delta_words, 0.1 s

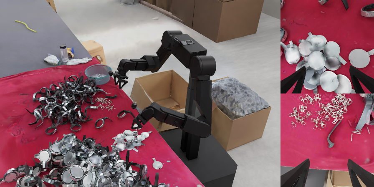R -161 1135 1761, -30 93 -22, -49 5 87, 68. L -27 1140 1331, -59 80 11, 41 18 90, 80. Camera 1233, 0 56 83, 100 0 0

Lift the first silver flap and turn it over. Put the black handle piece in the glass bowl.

R right 1 up 4 away 27 tipaway 7 ccw 3 tipright 5 close 3 L right 2 up 3 away 17 tipnear 4 cw 10 tipright 8 close 5
